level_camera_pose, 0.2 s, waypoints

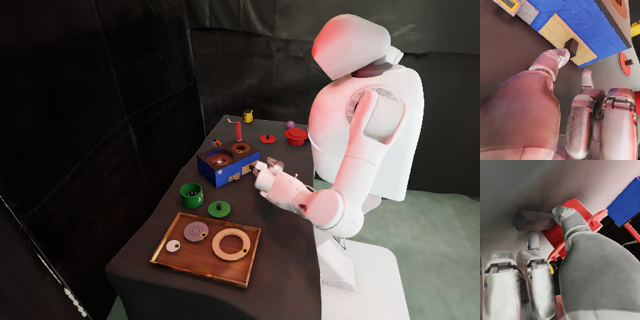R 383 763 1301, -54 81 -23, 24 -12 -96, 37, tips -47 -72 199, -44 -118 199, -24 -78 95, -3 -79 90, 15 -86 80. L 82 729 971, -61 18 78, 79 0 62, 28, tips -47 76 195, -46 113 195, -26 77 97, -6 78 92, 12 85 81. Camera 784, 0 58 82, 100 0 0
R596691575446581477524488404037t500500500i500500500m500500500r500500500l500500500 L521682493439518578579500562028t500500500i500500500m500500500r500500500l500500500

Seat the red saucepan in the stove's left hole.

R595692575446581477523488404040 L521682493439518578579500562030t500501500
